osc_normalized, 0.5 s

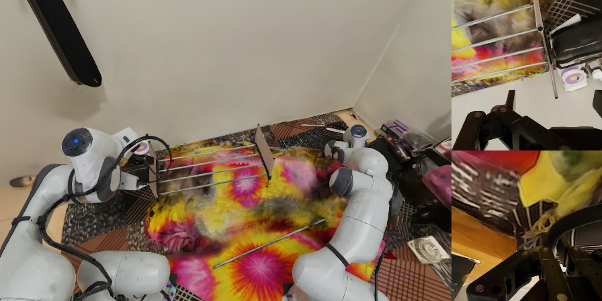R 821 -653 35, 48 -28 -83, 51 86 1, 14. L 353 364 391, 48 1 -88, 0 100 1, 88. Camera -117 6 1064, 63 4 -77, 7 -100 0

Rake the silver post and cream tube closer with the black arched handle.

[-0.350, 0.189, 0.026, 0.015, 0.029, 0.142, 0.99, 0.000, 0.000, 0.000, 0.000, 0.000, 0.000, -0.99]
